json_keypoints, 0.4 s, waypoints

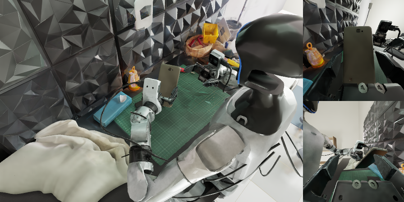R 218 -84 178, 7 91 41, 100 -7 -3, 82. L 274 3 146, 32 -94 -8, -93 -33 18, 78. Camera -38 367 663, 45 -43 -78, -69 -73 0
{"right": {"points": [208.7, -192.8, 128.8, 166.7, -80.3, 179.7, 268.6, -87.1, 176.2]}, "left": {"points": [235.8, 116.3, 155.1, 229.2, -13.1, 154.6, 319.6, 19.2, 137.4]}}

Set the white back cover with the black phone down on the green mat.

{"right": {"points": [214.2, -158.7, 124.8, 166.6, -62.8, 199.3, 268.8, -64.6, 196.8]}, "left": {"points": [224.9, 105.7, 167.6, 202.0, -7.7, 220.2, 284.4, 2.1, 210.7]}}
